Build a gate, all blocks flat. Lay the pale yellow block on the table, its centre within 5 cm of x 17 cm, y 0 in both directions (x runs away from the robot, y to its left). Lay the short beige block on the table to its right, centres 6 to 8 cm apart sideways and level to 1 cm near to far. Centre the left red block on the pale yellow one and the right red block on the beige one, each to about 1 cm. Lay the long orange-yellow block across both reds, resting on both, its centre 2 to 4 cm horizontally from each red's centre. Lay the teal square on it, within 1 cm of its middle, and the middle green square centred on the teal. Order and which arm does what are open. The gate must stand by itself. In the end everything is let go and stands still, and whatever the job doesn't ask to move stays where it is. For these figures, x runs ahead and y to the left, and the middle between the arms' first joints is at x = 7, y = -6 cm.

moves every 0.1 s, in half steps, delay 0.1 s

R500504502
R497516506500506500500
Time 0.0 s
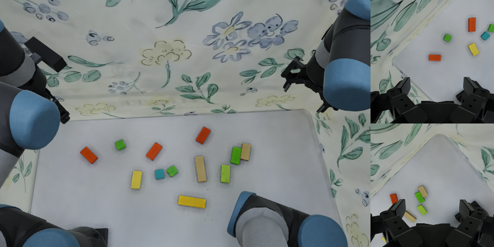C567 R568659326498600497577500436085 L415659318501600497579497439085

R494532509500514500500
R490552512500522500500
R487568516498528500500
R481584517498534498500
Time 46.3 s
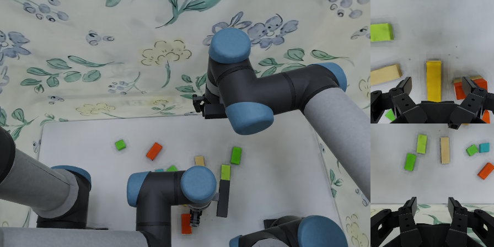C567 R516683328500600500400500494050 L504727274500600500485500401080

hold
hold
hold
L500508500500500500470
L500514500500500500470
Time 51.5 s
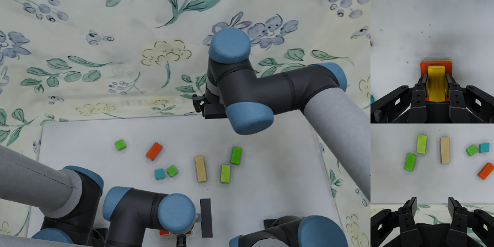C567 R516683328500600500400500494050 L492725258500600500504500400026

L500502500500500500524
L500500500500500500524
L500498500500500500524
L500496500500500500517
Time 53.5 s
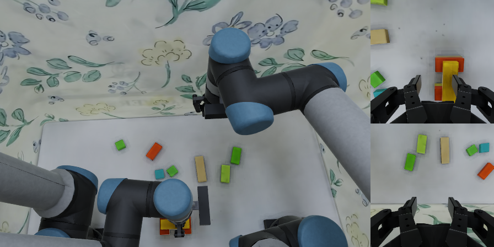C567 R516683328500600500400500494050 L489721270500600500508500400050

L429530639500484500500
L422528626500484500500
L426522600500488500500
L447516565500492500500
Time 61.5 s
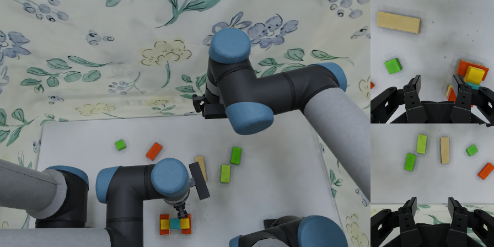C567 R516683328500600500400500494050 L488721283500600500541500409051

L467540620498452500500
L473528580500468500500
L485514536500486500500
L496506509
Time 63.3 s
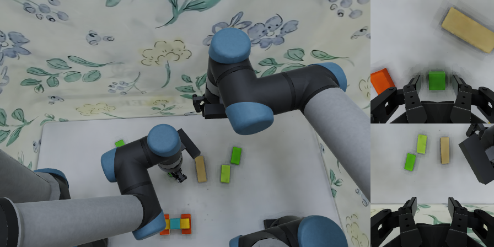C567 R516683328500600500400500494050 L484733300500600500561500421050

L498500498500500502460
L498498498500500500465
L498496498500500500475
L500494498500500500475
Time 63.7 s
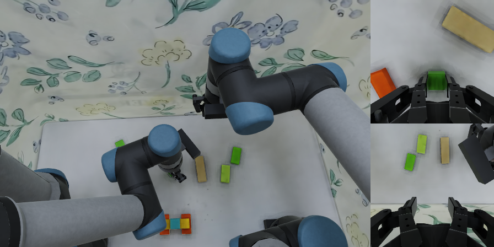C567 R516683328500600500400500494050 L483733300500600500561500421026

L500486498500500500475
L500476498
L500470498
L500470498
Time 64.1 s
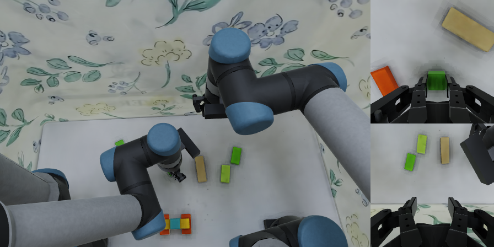C567 R516683328500600500400500494050 L483729300500600500561500421026

L502480498
L502490498
hold
hold
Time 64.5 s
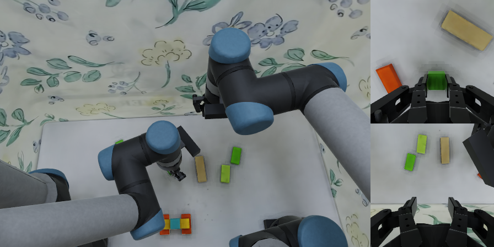C567 R516683328500600500400500494050 L483727300500600500561500421026

hold
L507494487500506500490
L519482455500518500490
L531466408500536500490
L533456368500550500490
L524452348500560500490
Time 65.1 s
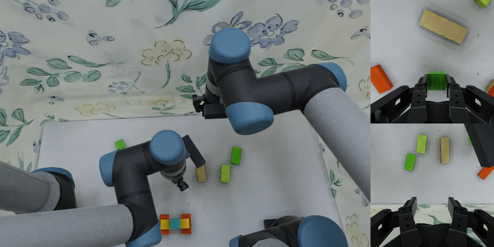C567 R516683328500600500400500494050 L488722286500600500546500411026

L508456347500562500490
L493464362500560500490
L484476391500548500490
L484486432500532500490
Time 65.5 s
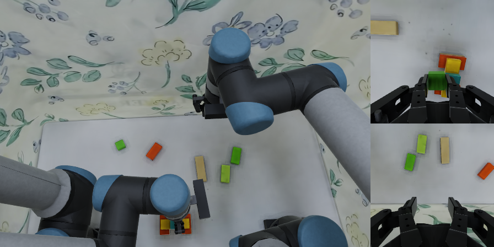C567 R516683328500600500400500494050 L488715261500600500510500401026

L491496470502514500490
L495500493
L498502500
L496502501
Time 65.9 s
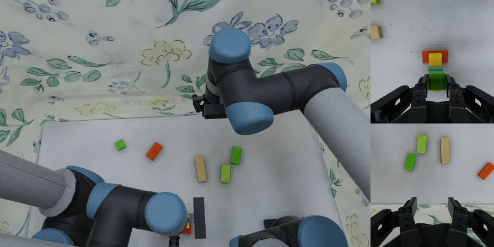C567 R516683328500600500400500494050 L488714257501600500505500400026

L496504499
L498502502
L498502500
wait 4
L502506502
L502512502
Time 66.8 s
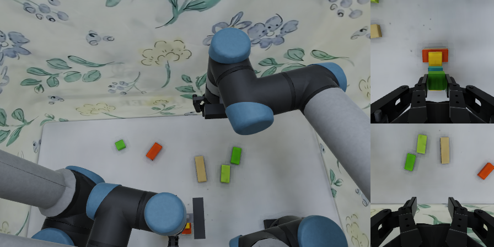C567 R516683328500600500400500494050 L487714257500600500504500400026

L500516502
L498518502
L498512502
L500510502
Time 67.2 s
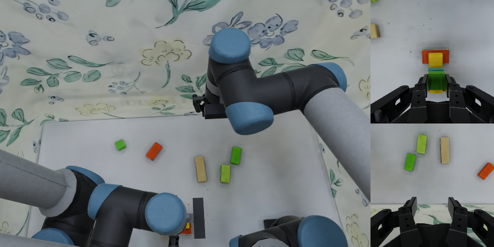C567 R516683328500600500400500494050 L487717257500600500504500400026

L500508502
L500510502
L498508502
L498504500500500502526
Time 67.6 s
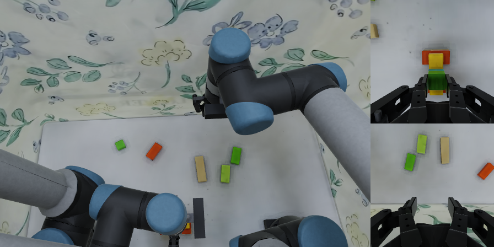C567 R516683328500600500400500494050 L488718257500600500504500400026

L498500500500500502526
L500496500500500500526
L500494502500500500518
L500486502500500500506
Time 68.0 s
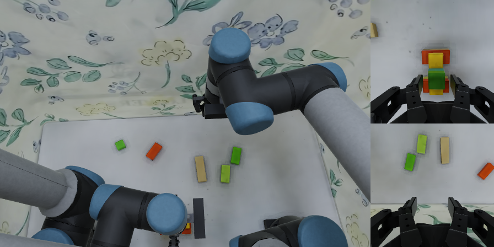C567 R516683328500600500400500494050 L487718257500600500504500400051

L500480500
L502474500
L502474500
L502482500
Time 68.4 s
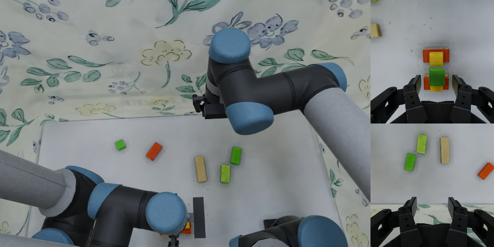C567 R516683328500600500400500494050 L487714258499600501504501400051

L500490498
hold
hold
hold
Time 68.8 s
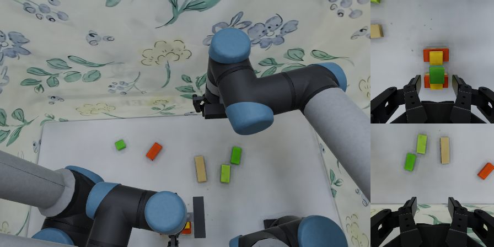C567 R516683328500600500400500494050 L487713258500600500504501400051

hold
L499496508
L491488529
L479474557
L462460584
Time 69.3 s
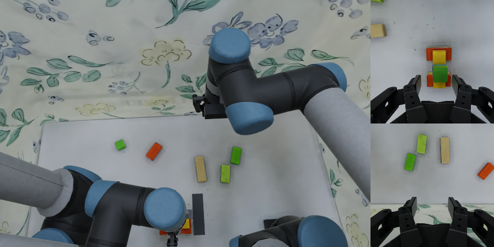C567 R516683328500600500400500494050 L486711262499600501504501400051

L446448602
L427442608
L411438605
L398438597
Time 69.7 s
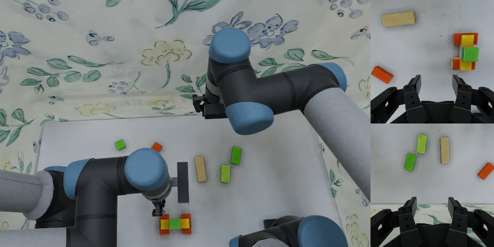C567 R516683328500600500400500494050 L474702281499600500504500400051

L397440581
L403448561
L421460542
L447474525
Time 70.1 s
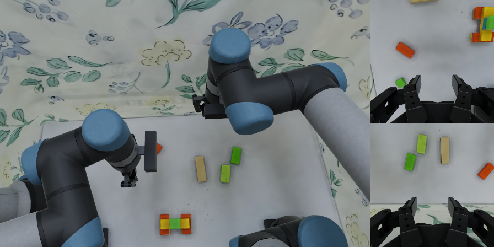C567 R516683328500600500400500494050 L456692293500600500504500400051

L477488512
L493496503
hold
hold
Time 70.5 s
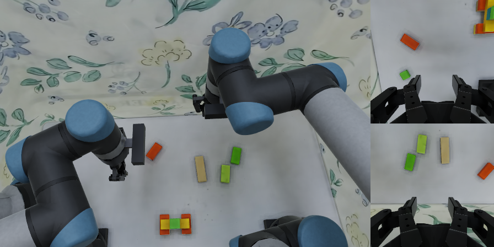C567 R516683328500600500400500494050 L453691294500600500504501400051

hold
hold
hold
hold
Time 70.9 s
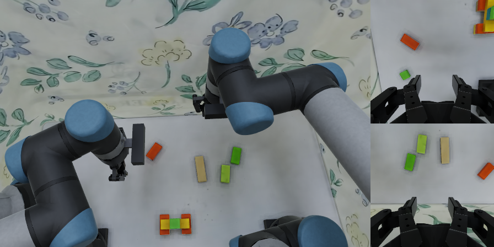C567 R516683328500600500400500494050 L453691294500600500504500400051

hold
hold
hold
hold
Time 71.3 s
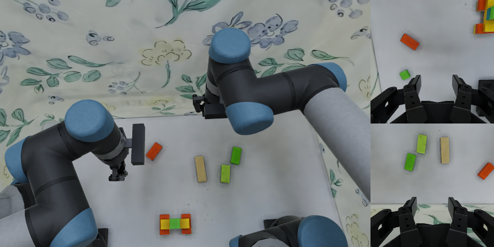C567 R516683328500600500400500494050 L453691294500600500504500400051

hold
hold
hold
hold
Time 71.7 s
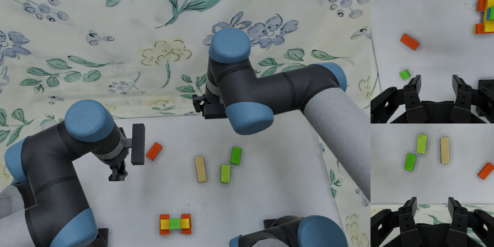C567 R516683328500600500400500494050 L453691294500600500504500400051

done
